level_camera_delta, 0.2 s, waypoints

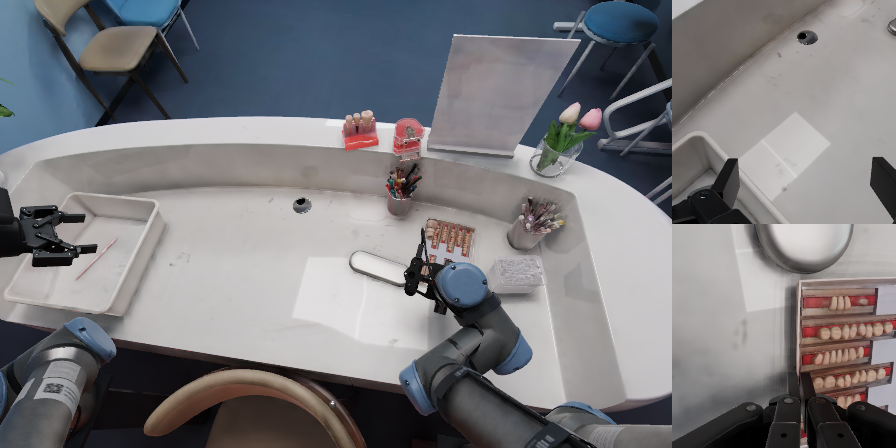R 208 845 287, 11 95 30, 30 -32 90, 3. L -572 595 343, 57 71 42, 59 1 -81, 88. Camera 869, -6 86 50, 100 7 0

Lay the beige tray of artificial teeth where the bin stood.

R501495500500500500497 L500500500500500500499
